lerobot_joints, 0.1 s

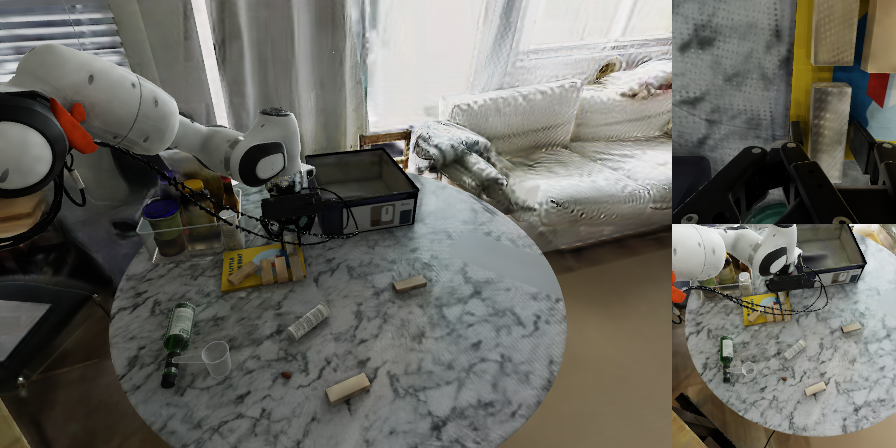R joints -2 53 1 -74 0 128 -53, 749 -17 24, 0 0 -100, -76 64 0, 40. Camera 230 -571 602, 65 51 -57, 60 -80 -2
{"j1.pos": -2.3, "j2.pos": 53.0, "j3.pos": 1.2, "j4.pos": -73.5, "j5.pos": 0.2, "j6.pos": 128.0, "j7.pos": -52.6, "grip.pos": 45}

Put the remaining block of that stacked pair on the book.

{"j1.pos": -2.5, "j2.pos": 48.5, "j3.pos": 0.8, "j4.pos": -75.8, "j5.pos": 0.4, "j6.pos": 125.4, "j7.pos": -51.7, "grip.pos": 45}
